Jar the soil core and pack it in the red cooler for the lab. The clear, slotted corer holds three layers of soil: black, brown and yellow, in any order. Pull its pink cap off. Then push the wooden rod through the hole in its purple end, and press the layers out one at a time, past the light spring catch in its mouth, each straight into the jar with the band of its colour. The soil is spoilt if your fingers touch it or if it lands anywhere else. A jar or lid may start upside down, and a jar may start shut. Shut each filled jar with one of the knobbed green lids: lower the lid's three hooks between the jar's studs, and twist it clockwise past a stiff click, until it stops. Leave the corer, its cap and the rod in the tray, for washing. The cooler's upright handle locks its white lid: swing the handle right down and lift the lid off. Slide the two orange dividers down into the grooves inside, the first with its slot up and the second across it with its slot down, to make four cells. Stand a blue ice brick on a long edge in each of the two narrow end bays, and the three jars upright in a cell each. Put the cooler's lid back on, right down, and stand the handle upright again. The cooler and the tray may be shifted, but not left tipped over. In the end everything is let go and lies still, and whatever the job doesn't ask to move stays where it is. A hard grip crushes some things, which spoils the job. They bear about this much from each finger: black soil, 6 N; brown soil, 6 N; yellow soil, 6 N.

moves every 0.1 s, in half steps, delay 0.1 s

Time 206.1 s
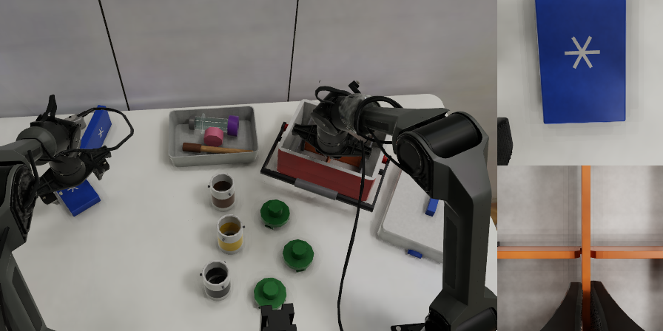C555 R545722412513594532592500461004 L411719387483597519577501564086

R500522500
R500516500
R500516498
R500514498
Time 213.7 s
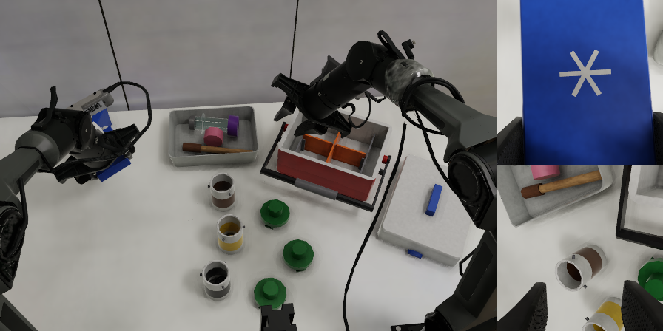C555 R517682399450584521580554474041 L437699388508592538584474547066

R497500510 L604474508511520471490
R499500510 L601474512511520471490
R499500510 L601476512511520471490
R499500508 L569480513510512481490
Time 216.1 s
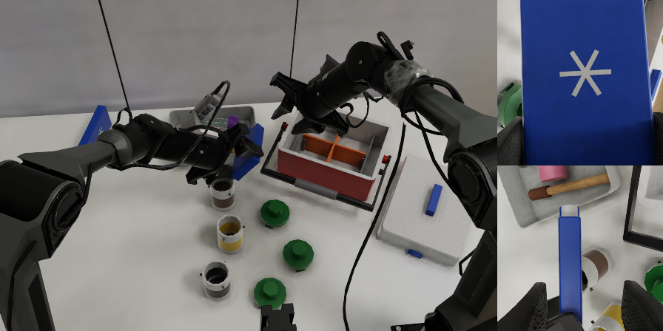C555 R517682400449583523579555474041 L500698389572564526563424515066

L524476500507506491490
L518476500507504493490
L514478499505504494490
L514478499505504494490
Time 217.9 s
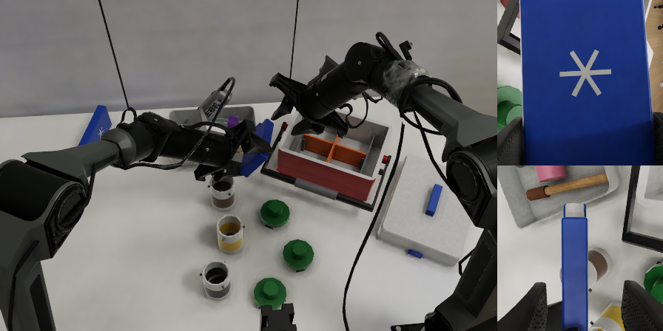C555 R516685401450584521580554473041 L504695389575561525560421512066

R474520520
R478514516
R481510514
R483508512
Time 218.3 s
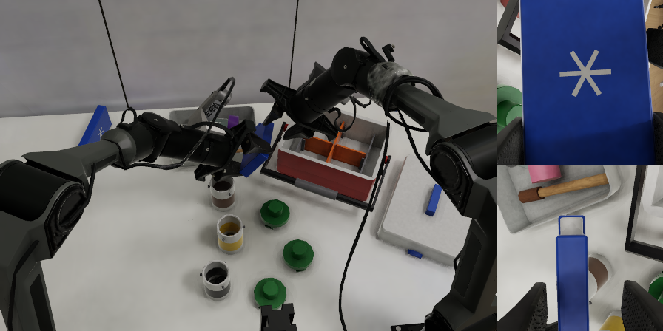C555 R513690403450584520580554473041 L504695389575561525560421512066

R485506511
R487506511
R487504511
R487506511
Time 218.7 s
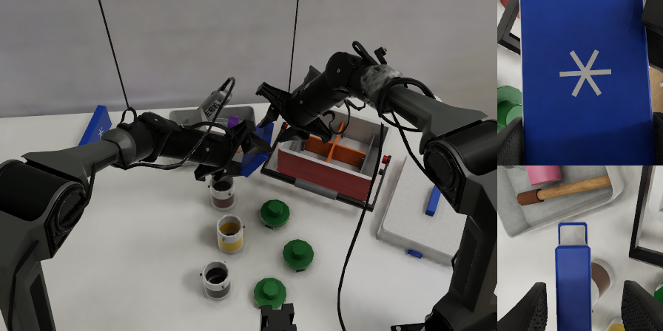C555 R511692404450584520580554473041 L504695389575561525560421512066

R487504509
R491498507
R493492505
R495490506
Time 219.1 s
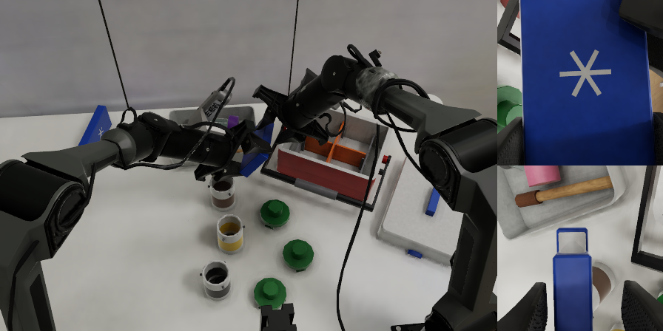C555 R510694405450584520580554473041 L504695389575561525560421512066

R495490506
R495492506
R498492504
R498496502
hold
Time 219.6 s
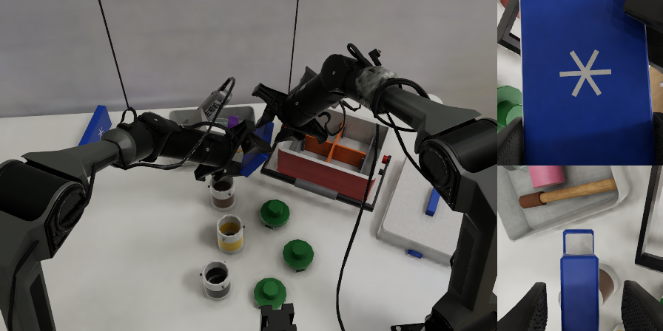C555 R509693405450584521580554473041 L504695389575561525560421512066

hold
R500498500498500500460
R500498502498500500460
R500500500498500500475
R502504496498500500481
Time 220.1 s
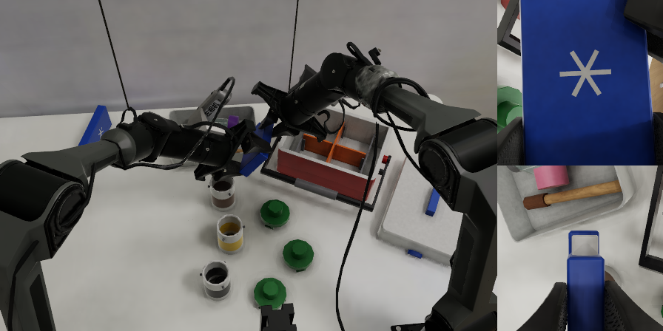C555 R509693406449583521579555474020 L504695389575561526560421512066

R502504496498502500481
R502504496498500500481
R502504496
R502502496
R500502496
R500502496
R500502496
hold
L500500500500500500521
L500500500500500500521
L500500500500500500517
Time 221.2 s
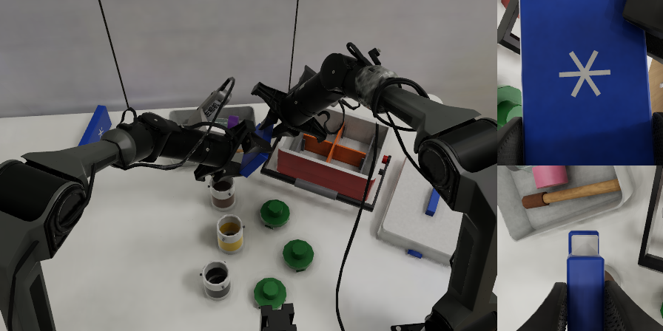C555 R509694405450584520580554473020 L504695389575561526560421512084

R500494504
R497490508 L500504500
R497492508 L500504500
R497492506
R499492506 L476486494
R499492506 L453468486
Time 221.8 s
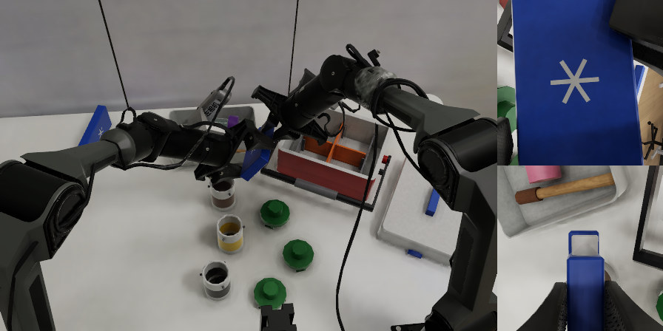C555 R509694404450584519580554473020 L504694388575560526560421511086

R497492506 L448466481
R527484511503504492490 L441476488503498506500
R555474513504506482490 L442486495507496513500
R577468513502508474490 L442490499508496517500
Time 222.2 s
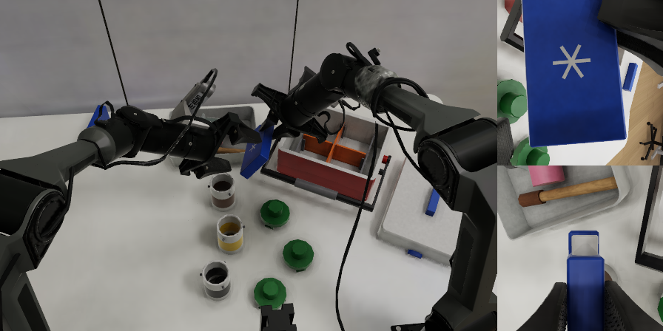C555 R511693406452585520581552473020 L496687387575560528561421509086

R591464513503508470490 L441496505512492521500
R595464513503508470490 L441502510516490526500
R593468511503508470490 L440506514518488526500
R595476511503508470490 L438504520518486526500
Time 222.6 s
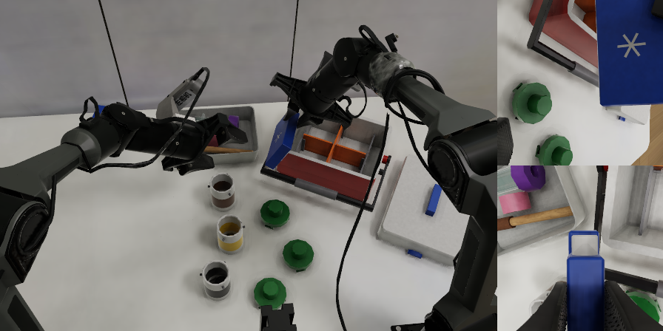C555 R525687408467591524587539471020 L489685387567566534569428503086

R599484511503510468490 L438504520520486526500
R599488511503510468490 L438502520520486526500
R599498513503510468490 L438502520520486526500
R599506513503508468490 L436502522522486526500
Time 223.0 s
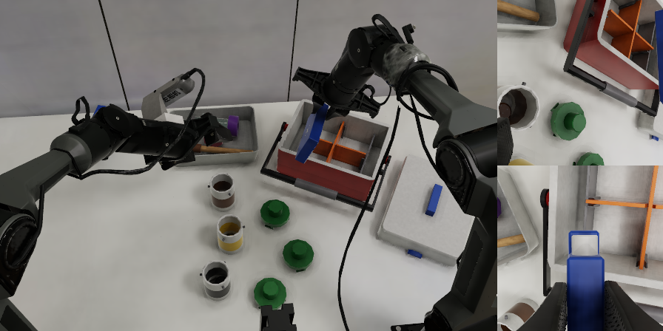C555 R539686411483595527591525468020 L481685389556569545578438499086

R597512513503508470490 L436502522522486526500
R597522511503508470490 L434502522522486526500
R598530507501510468490 L433500524522486524500
R594534509501510468490 L433500524522486524500
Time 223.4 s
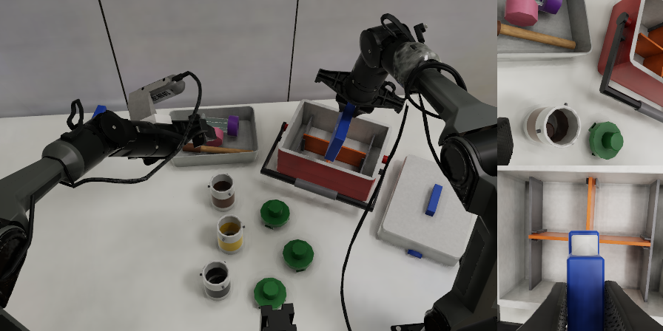C555 R551688413497596528593513465020 L473685392546571554585448496086

R589542514503508470490 L427502525524486526500
R585554514503506472490 L419504527525486529500
R567554510502506476490 L429504523522488526500
R544538506500504484490 L425508525522490526500
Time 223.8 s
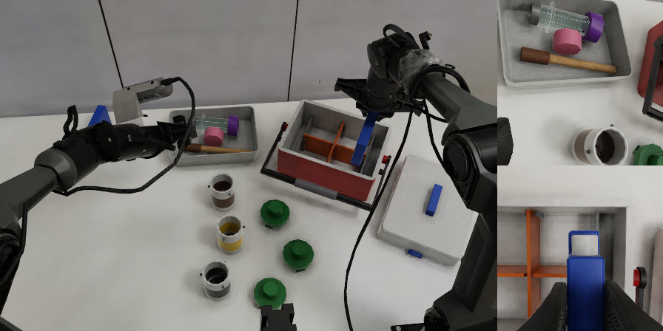C555 R565695415513594530592499461020 L461686395531569566593463496086

R524520502499502490490 L417510526523490530500
R514510501 L430510521522492526500
R512508499 L429516523520494524500
R512508499 L425522525520494526500
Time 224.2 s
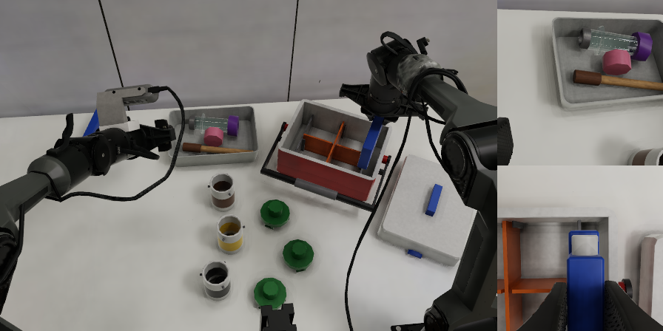C555 R567696416516594530592498460020 L451688398519566573597476496086

R512510499 L421528527519496528500
R510508499 L419542525517498528500
R508508499 L421550525514500525500
R504504498 L427550523512500521500
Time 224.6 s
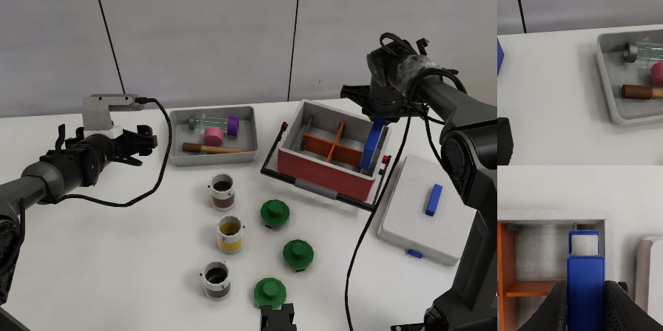C555 R568697416517594530592496460020 L439692402510561579599490495086

L434552522510504517500
L434554520511506513500
L438552518509506511500
L438554518508508505500
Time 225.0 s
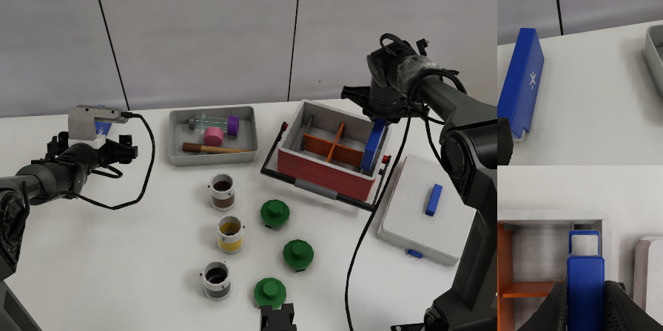C555 R568697415518594530592495460020 L427700405504557582600502493086

L438554518508508501500
L444550517508510499500
L465530513508508499500
L472520515509508495500
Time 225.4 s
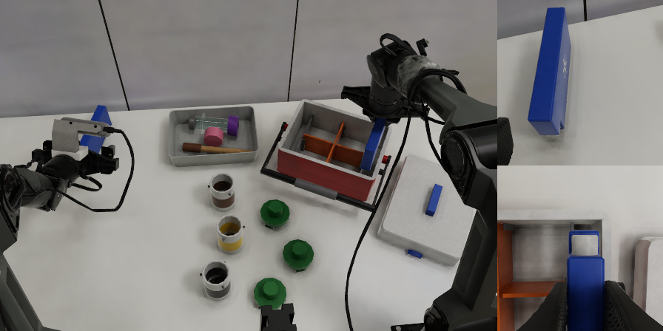C555 R568697415518594530592495460020 L416710407506556583599505490086

L474518516509508493500
L477518514507508493500
L479518510507506493500
L483514508507504493500
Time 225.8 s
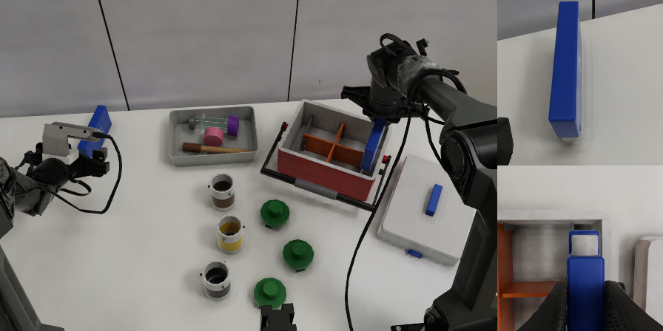C555 R568697415518594530592495460020 L411714409510553584599503486086

L487510509505504494500
L489510507505504494500
L489510507505504494500
L487510507505504494500
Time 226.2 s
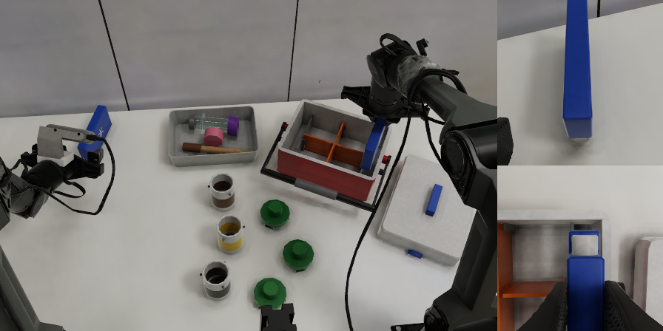C555 R568697415518594530592495460020 L409716410512552584599502484086

L489508505505504494500
L496504504505504494500
L500502502503502494500
hold
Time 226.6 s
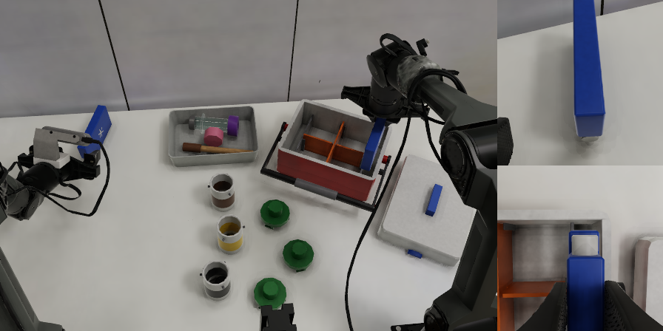C555 R568697415518594530592495460020 L408717411514551585599502483086

hold
hold
hold
hold
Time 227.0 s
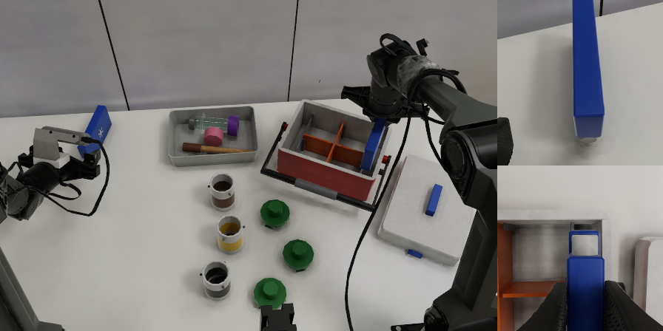C555 R568697415518594530592495460020 L408717411514551585599501483086

hold
hold
hold
hold
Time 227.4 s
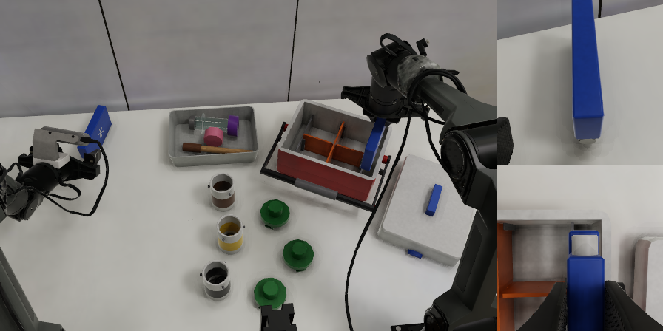C555 R568697415518594530592495460020 L408717411515550585599500483086

R502516502
R504530504
R508536503
R512534499
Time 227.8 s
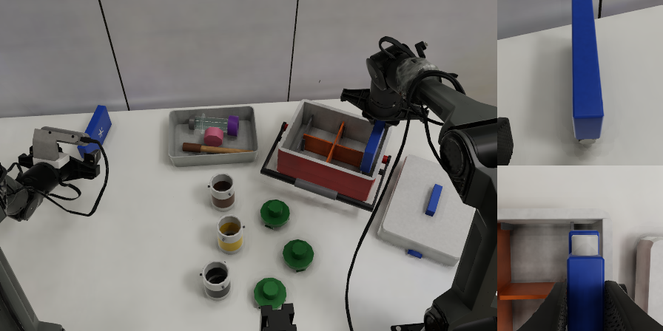C555 R568700415518594529592495460020 L408717411515550585599500483086

R516522498
R516514498
R512514499
R510520499
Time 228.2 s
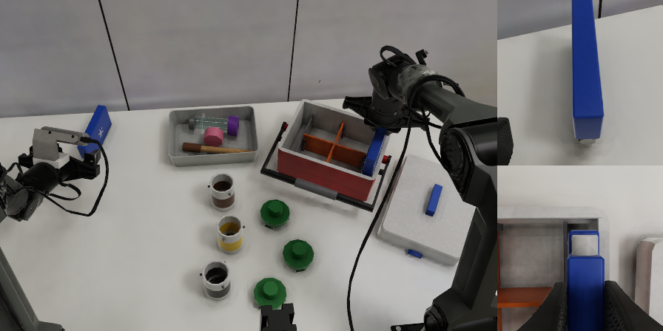C555 R570704415517594530592496460020 L408717411515550585599500483086

R506524499498500500490
R504526498
R502526498
R504520498
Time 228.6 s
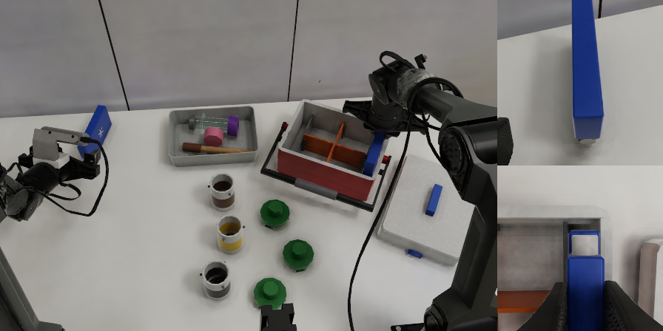C555 R570708415517594530592496460020 L408717411515550585599500483086

R504516500
R504518500500500500490
R506520501502500502490
R506520501
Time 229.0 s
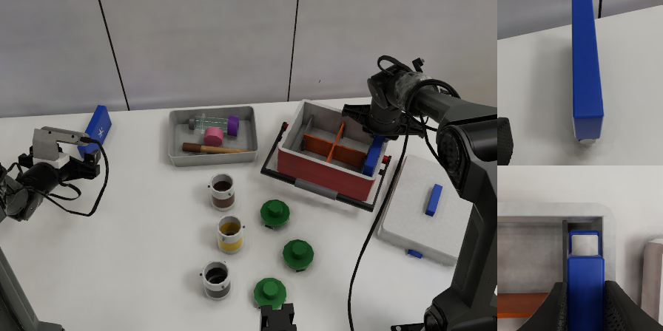C555 R570710415516594530592497460020 L408717411515550585599500483086

R506514501
R504508500
R504504498
R504502498
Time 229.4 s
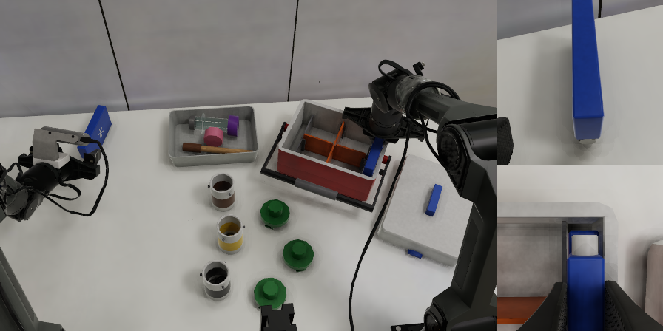C555 R570712415516594531592498460020 L408717411515550585599500483086

R504502498
R504502498
R504502498
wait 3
L504512520500500500460
L509522537500500500460
L508526545500498500470
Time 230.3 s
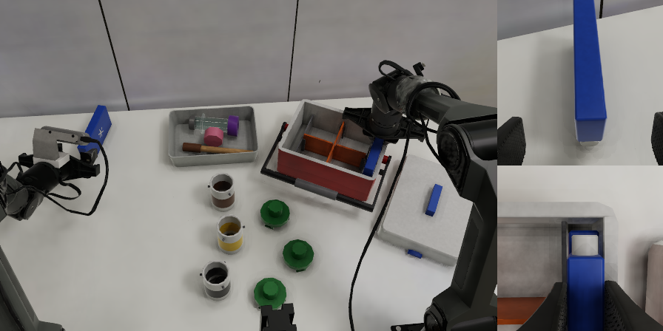C555 R570712415515594531592498460020 L408718413515550585599500483052

L509522535500498500489
L505518529
L504518524
L504516522
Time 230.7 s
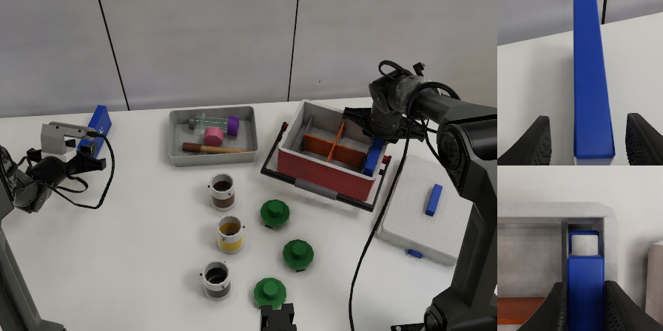C555 R570712415515594531592498460020 L409721419515549586599499483041

L504514518
L503512514
L503512514
L503512514
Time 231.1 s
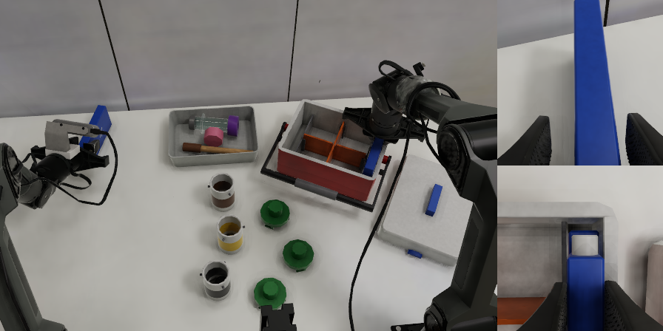C555 R570712415515594531592498460020 L409723422515549586599499483041

L505512515
L503508508
L502506504
hold
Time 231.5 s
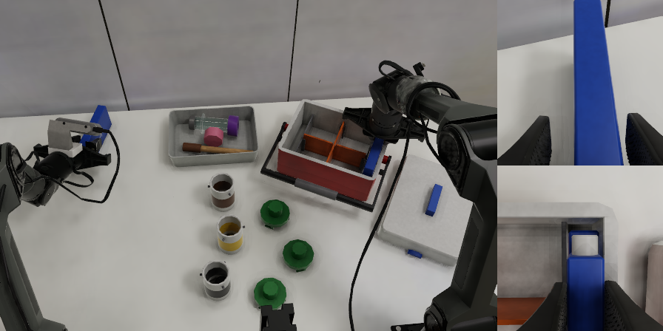C555 R570712415515594531592498460020 L410724424515549586599499483041

hold
R500500502500500500522 L500502500498498502460
R500500502500500500522 L500502500498498502460
R498500502500500500517 L502502500500498502475
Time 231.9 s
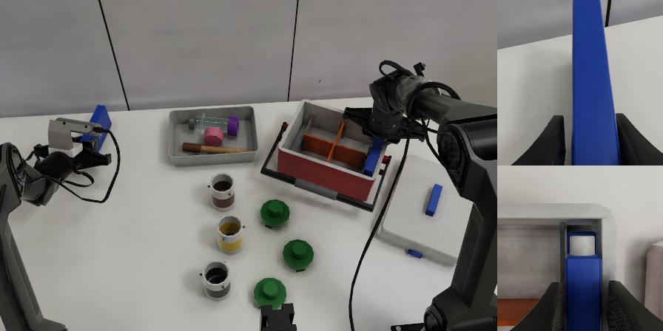C555 R572712415516594531591497460039 L410725424515550586599499484020

R488500501 L500502500500500502480
R486500501 L500500498500500502480
R486500501 L500500498500500500480
R490500501
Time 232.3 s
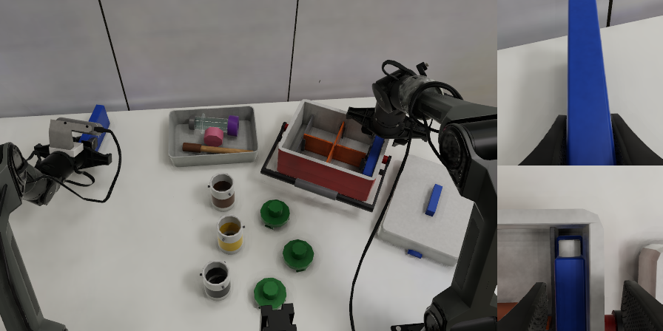C555 R572712415517594530591497460041 L410725424514550586599500484020

R485466493 L506466497
R479432484 L513430495
R455428484505500507500 L537420489502504504490
R434434492511502509500 L559414490509510509490
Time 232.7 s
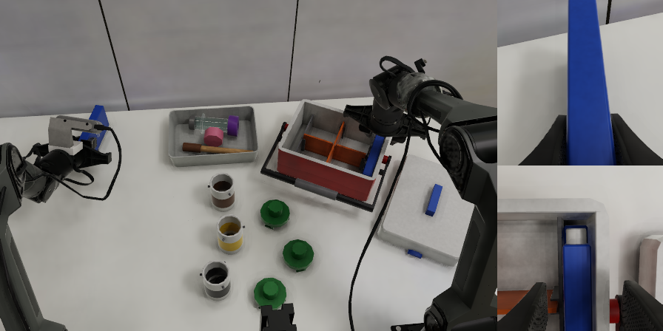C555 R569706413516594530591497460041 L411720422512553584599501485020

R422452497513502511500 L573422491513512511490
R418462498513506513500 L575432489513512513490
R416466498515506513500 L571434489513510513490
R416468500517506514500 L570432486513510511490
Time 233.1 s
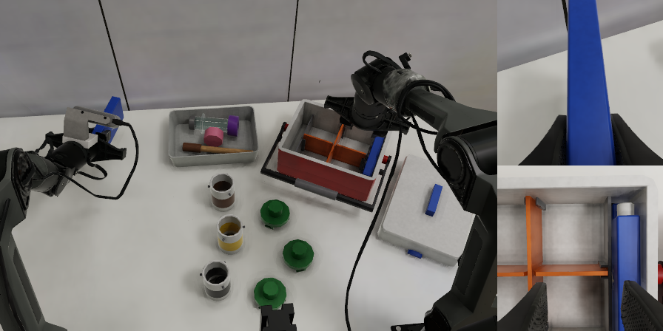C555 R555701412511593535591505458041 L423712419515552584597509477020

R444474501513504509500 L547446494511506507490
R443472505513504509500 L549448495513506507490
R433468508517502512500 L557446491513508509490
R421464509519504514500 L570440486513510511490
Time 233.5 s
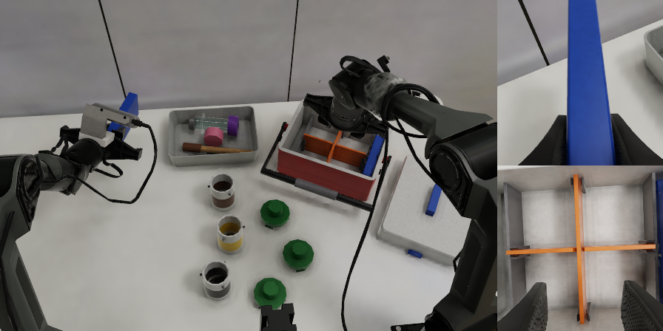C555 R545698411508592539589511456041 L433707417516551585595515473020

R441474506515502509500 L551448495513508507490
R439474508515502509500 L551454493513506507490
R431474508515502509500 L559458490513506507490
R419472508517504512500 L574456487513508509490
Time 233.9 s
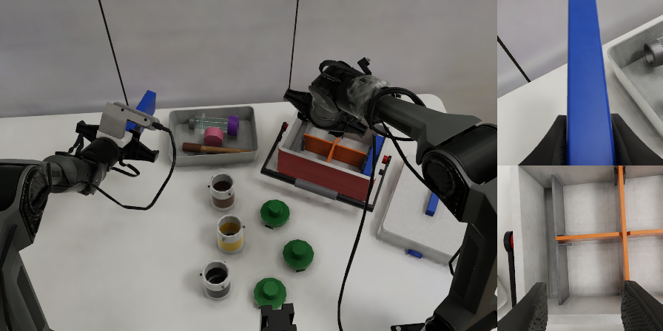C555 R535695411505589545588517456041 L441703415517550585593520469020

R439482506511502509500 L555460493511506507490
R439486504511502509500 L555464493513506507490
R433484504511502509500 L561468490513506507490
R421480505515504511500 L574470487515508509490
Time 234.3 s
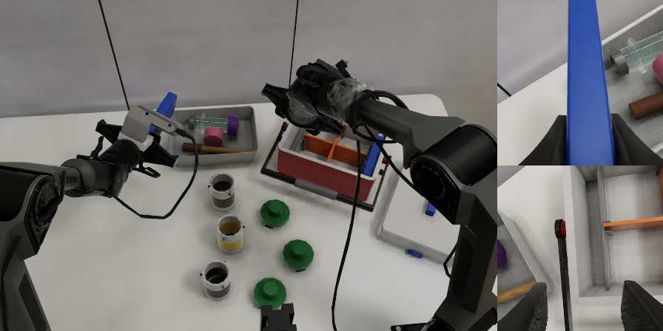C555 R523692412501586551586526455041 L453702412519550585590527465020

R442484503511502507500 L553466495516506505490
R443484503509502507500 L553468497516506505490
R435482504511504509500 L561472494517506508490
R429482503511504509500 L567476492517506508490
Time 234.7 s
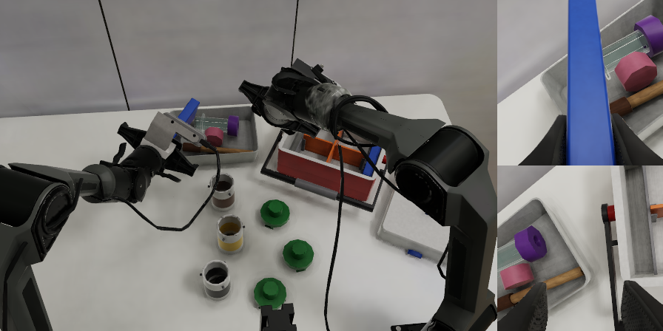C555 R511689412497583556583533456041 L464701409521549585586533460020

R444486501509502507500 L553478497516504505490
R454488500508502505500 L542480500514502505490
R462488502508502503500 L536478503514502503490
R466488503508502503500 L536476505514502503490
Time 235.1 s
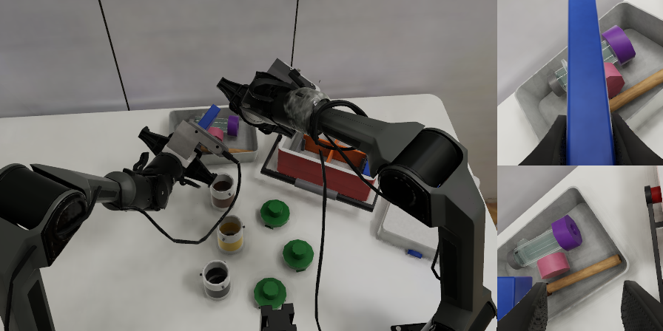C555 R501687412494579560581539456041 L473703405522548585582538457020

R470490503508502503500 L531474509514502501490
R474492502506502503500 L527472511514500501490
R478494502 L521470512514500499490
R482494502504502500500 L519470512514500499490
